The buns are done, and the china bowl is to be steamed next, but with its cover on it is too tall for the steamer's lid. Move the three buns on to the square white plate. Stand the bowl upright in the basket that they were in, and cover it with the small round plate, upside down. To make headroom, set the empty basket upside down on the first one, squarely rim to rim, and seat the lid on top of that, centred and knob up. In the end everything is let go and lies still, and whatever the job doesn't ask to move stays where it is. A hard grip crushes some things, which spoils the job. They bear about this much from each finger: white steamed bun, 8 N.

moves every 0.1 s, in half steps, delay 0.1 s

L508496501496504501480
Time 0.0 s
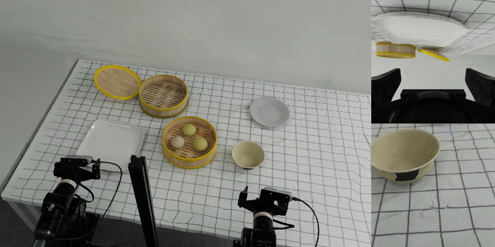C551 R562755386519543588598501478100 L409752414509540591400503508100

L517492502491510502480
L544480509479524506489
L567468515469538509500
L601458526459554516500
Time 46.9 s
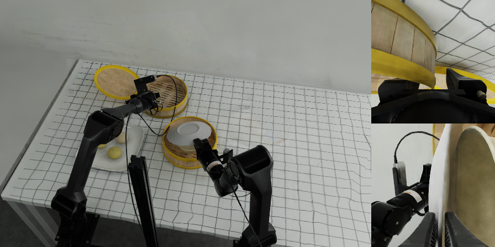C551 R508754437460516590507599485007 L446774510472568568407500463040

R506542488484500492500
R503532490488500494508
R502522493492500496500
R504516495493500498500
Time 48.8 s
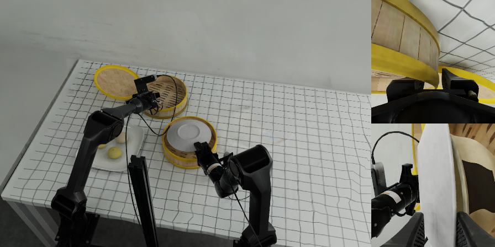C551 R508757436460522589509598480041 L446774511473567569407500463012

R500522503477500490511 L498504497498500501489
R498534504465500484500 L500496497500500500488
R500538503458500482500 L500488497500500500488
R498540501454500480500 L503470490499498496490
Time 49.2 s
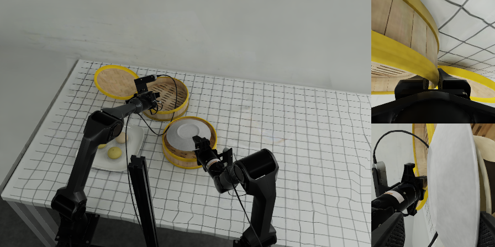C551 R507756437460532586514595471050 L446774511473567569407499464012

R502542499454502480500 L505452486496498491490
R506540495458502482500 L516434462491492474490
R508538491463502485500 L532416443486488458490
R514530482470502490500 L554408416479482436490
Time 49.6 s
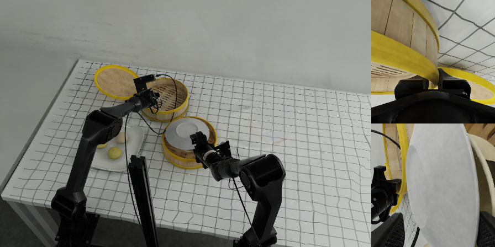C551 R505758439463549579522587457050 L447771505475574562408502460012

R518522474477504493500 L575408395474482419490
R525508466485506497500 L593414381469482410490
R526488465494504499500 L603416374465484408490
R526454485510504503500 L610410373464486407490
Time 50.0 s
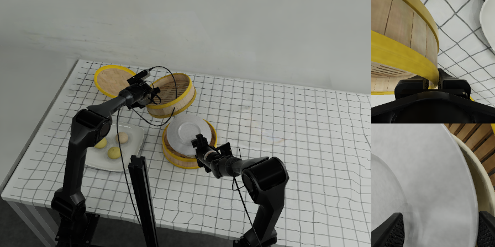C551 R508761434466559573526581447051 L458760487503589545421530447012

R526432505519502505500 L614402373464488407490
R529402541538500506500 L616390379464490407490
R526376571552496508500 L614380383464490407490
R520352595564490509500 L610368391466492405490
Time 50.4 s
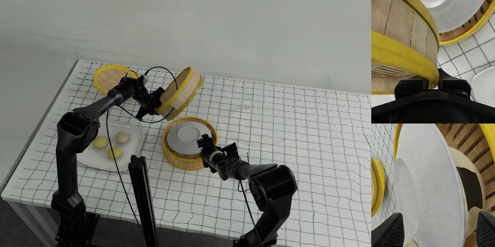C551 R514756435466554577527584453051 L476749466543587525445547431012

R515326612574484511500 L605358397464490404490
R510328608574476511500 L590358414468492411490
R509342594568472511500 L577362426471492419490
R504372568553474510500 L554386449480494437490
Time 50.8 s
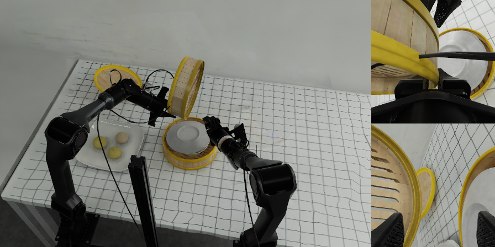C551 R518737451458528586529594484051 L491732451576564512472549417012

R498392547543478510500 L538406464488494451490
R494416525532486509500 L521432479497498470490
R493432513523492507500 L512448489504500482490
R493442508519494508500 L506458495507500490490
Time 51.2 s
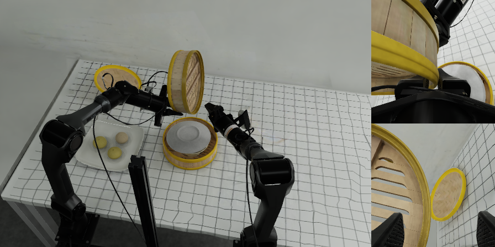C551 R519731456451518585529596496051 L495725447585551510483545412012

R494444509517496509500 L505462496508500491490
R494444509517496509500 L505462496508500491490
R493442508519496508500 L505462496508500491490
R496452505515498506500 L503466498508500491490
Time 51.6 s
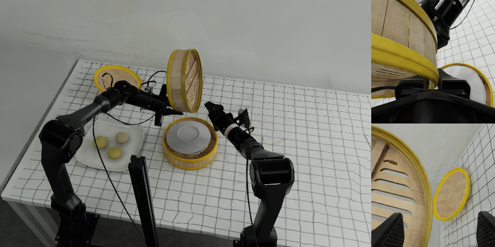C551 R518728457450514585526596500051 L495723447586550510484546413012

R498468501510498503500 L503476498506500495490
R500482500 L503488500
R500488500
R500492500
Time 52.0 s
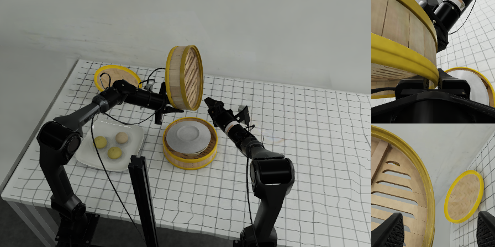C551 R518725458449510585525597504051 L495720446587547511485549414012

R500496500
hold
hold
hold
